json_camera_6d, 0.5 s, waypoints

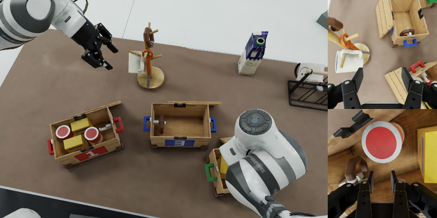R 300 182 796, 29 46 84, -89 -21 41, 34. L -174 -168 767, 52 47 71, -16 87 -46, 72. Camera 880, -1 -45 -89
{"right": {"position": [0.300, 0.182, 0.796], "rotation": [-0.365, 0.864, -0.347, -0.886, -0.208, 0.414], "gripper": 0.034}, "left": {"position": [-0.174, -0.168, 0.767], "rotation": [0.841, -0.125, -0.526, -0.159, 0.872, -0.463], "gripper": 0.072}}

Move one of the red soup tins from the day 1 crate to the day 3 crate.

{"right": {"position": [0.285, 0.150, 0.735], "rotation": [-0.361, 0.865, -0.349, -0.889, -0.207, 0.409], "gripper": 0.034}, "left": {"position": [-0.244, -0.001, 0.771], "rotation": [0.977, 0.079, -0.197, -0.161, 0.881, -0.445], "gripper": 0.072}}
